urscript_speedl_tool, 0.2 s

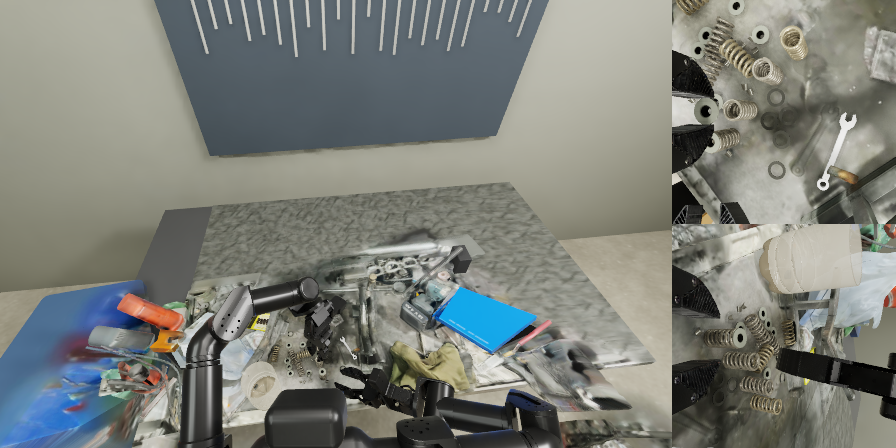R -2 1137 369, -82 40 41, 44 0 90, 37. L -86 1101 441, -8 99 -12, 81 0 -59, 23. Camera 1214, -1 71 70, 100 2 0

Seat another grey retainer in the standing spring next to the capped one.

speedl(in_tool([0.000, 0.000, 0.000, 0.00, 0.00, 0.00]), a=5) # right
rq_move(164) # right
speedl(in_tool([0.008, -0.004, 0.034, 0.01, 0.02, 0.00]), a=5) # left
rq_move(222) # left
